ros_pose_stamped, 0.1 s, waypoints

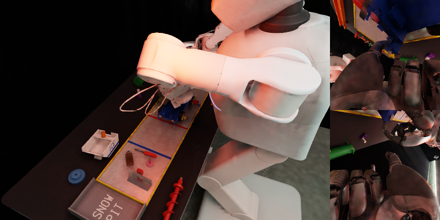R 428 -229 178, 39 66 -65, -87 48 -3, 50, tips -59 -63 199, -56 -124 200, -28 -77 96, -8 -81 90, 9 -89 81. L 378 -133 89, -4 -48 -88, 100 -8 -1, 32, tips -54 73 196, -52 114 196, -29 79 95, -10 81 92, 9 87 82. Camera 94 682 765, 27 -68 -68, -93 -36 0
right_pose: {position: {x: 0.4276, y: -0.2290, z: 0.1781}, orientation: {x: -0.466, y: 0.779, z: 0.200, w: 0.369}}
right_gripper: {position: 0.0500}
right_thumb: {thumb_x: -0.0587, thumb_y: -0.0628, thumb_z: 0.1994}
right_index: {index_x: -0.0555, index_y: -0.1237, index_z: 0.2002}
right_middle: {middle_x: -0.0280, middle_y: -0.0766, middle_z: 0.0963}
right_ring: {ring_x: -0.0080, ring_y: -0.0812, ring_z: 0.0895}
right_little: {little_x: 0.0095, little_y: -0.0885, little_z: 0.0806}
left_pose: {position: {x: 0.3785, y: -0.1331, z: 0.0893}, orientation: {x: 0.710, y: 0.658, z: -0.186, w: 0.167}}
left_gripper: {position: 0.0316}
left_thumb: {thumb_x: -0.0538, thumb_y: 0.0726, thumb_z: 0.1955}
left_index: {index_x: -0.0523, index_y: 0.1144, index_z: 0.1961}
left_middle: {middle_x: -0.0287, middle_y: 0.0786, middle_z: 0.0952}
left_ring: {ring_x: -0.0098, ring_y: 0.0811, ring_z: 0.0916}
left_little: {little_x: 0.0087, little_y: 0.0875, little_z: 0.0817}

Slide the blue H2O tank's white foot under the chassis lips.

right_pose: {position: {x: 0.4274, y: -0.2288, z: 0.1781}, orientation: {x: -0.466, y: 0.780, z: 0.201, w: 0.365}}
right_gripper: {position: 0.0518}
right_thumb: {thumb_x: -0.0586, thumb_y: -0.0631, thumb_z: 0.1994}
right_index: {index_x: -0.0554, index_y: -0.1234, index_z: 0.2002}
left_pose: {position: {x: 0.3743, y: -0.1316, z: 0.0873}, orientation: {x: 0.713, y: 0.656, z: -0.184, w: 0.164}}
left_gripper: {position: 0.0513}
left_thumb: {thumb_x: -0.0570, thumb_y: 0.0660, thumb_z: 0.1970}
left_index: {index_x: -0.0549, index_y: 0.1207, index_z: 0.1975}
left_ring: {ring_x: -0.0098, ring_y: 0.0810, ring_z: 0.0916}
left_little: {little_x: 0.0086, little_y: 0.0875, little_z: 0.0816}
